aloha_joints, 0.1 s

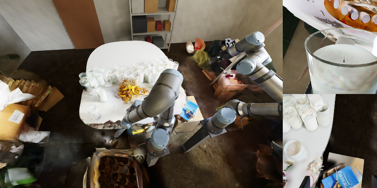R joints -72 -52 -112 -77 82 15, 371 -332 434, 50 2 -87, 1 -100 -2, 88. L joints -45 -98 -144 -98 26 319, 383 130 117, 34 -93 -16, 85 37 -38, 80. Camera -196 467 1023, 58 -19 -79, -31 -95 0
[-0.781, -1.707, -2.505, -1.710, 0.462, 5.560, 0.91, -1.248, -0.915, -1.957, -1.339, 1.433, 0.269, 1.00]

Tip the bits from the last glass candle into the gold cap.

[-0.884, -1.607, -2.526, -1.377, 0.482, 5.045, 0.45, -1.248, -0.915, -1.957, -1.339, 1.433, 0.269, 1.00]
